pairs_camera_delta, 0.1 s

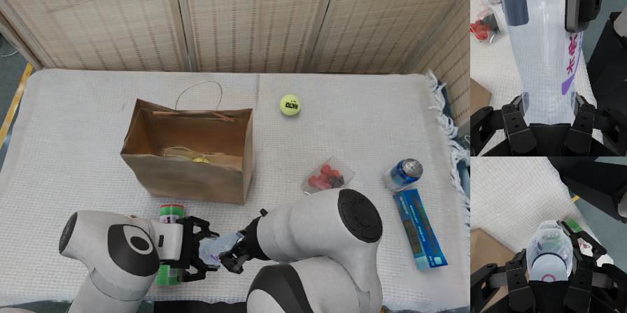R -1 184 658, -47 34 81, -57 58 -58, 52. L -49 221 741, 68 30 67, -5 93 -37, 55. Camera 906, 1 -39 -92

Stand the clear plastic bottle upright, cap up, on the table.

R: position x=-11 y=-3 z=+8 rotation rx=-0.5 ry=+15.4 rz=-6.0 grip=-40 | L: position x=+17 y=+0 z=+14 rotation rx=+1.0 ry=+13.9 rz=-7.0 grip=-39
